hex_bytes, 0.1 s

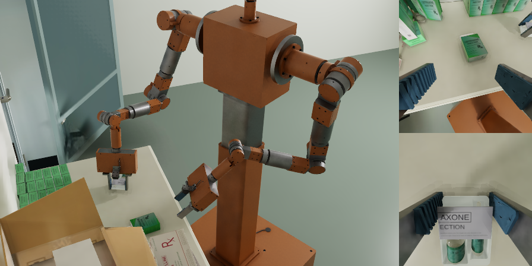R -334 1275 1475, -2 98 -21, -100 0 6, 60. L -70 1182 1257, -70 71 -11, -15 1 99, 82. Base. Camera 1303, 0 56 83, 100 0 0

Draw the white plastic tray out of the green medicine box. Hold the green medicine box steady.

7FF8078037FB8087FA5A0800800800800800800136800800800
